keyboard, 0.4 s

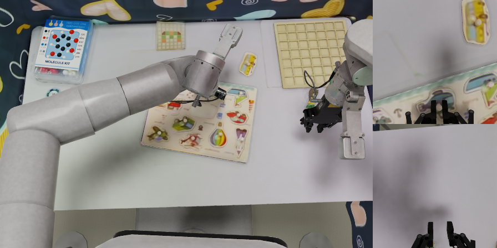R 312 757 208, -1 97 -24, -100 0 3, 21. L 57 816 330, 12 96 26, 90 1 -44, 9. Camera 839, -1 96 28, 100 1 0

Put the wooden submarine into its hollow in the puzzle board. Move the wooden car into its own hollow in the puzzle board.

L> a2 f5 s2 x4
